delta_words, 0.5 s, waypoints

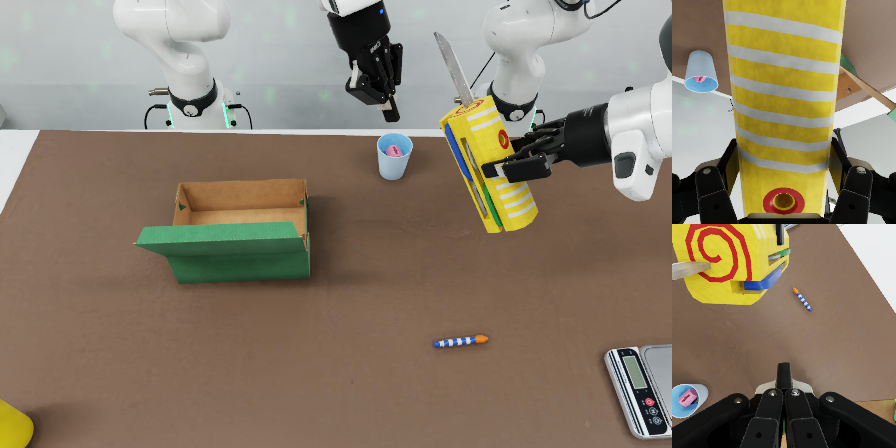R 81 522 585, 36 88 -30, -51 -9 -86, 0. L 237 565 535, -68 66 33, -58 -20 -79, 69. Camera 896, 0 81 59, 100 0 0

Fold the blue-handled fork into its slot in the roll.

R left 92 down 30 away 34 tipaway 8 tipleft 9 close 1 L right 7 down 17 away 1 tipaway 27 ccw 29 tipright 16 close 40
